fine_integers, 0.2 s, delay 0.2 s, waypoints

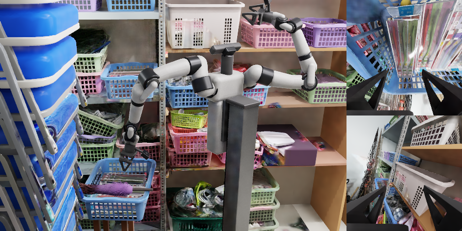R 103 -193 915, 88 43 20, 36 -88 31, 89. L 280 445 147, 14 15 -98, -74 68 0, 82. Base. Camera -1289 1222 1061, 77 -53 -34, -57 -83 0
10335,-19280,91502,-17858,-7317,-23528,8923,27967,44545,14731,-11866,27051,1211,8233,0,0,0

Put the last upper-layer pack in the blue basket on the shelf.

10365,-19324,91408,-17958,-7259,-23572,8922,29389,46037,10585,-11899,27136,1217,8404,0,0,0
